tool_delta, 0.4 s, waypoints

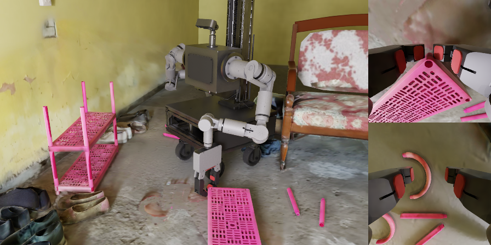R 289 939 2555, 26 96 6, 25 -1 -97, 106. L 129 1006 1578, 1 100 0, 77 -1 64, 3. Camera 1042, 0 34 94, 100 0 0

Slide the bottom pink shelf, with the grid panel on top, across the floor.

R495499503500499499499 L511476499500500495498
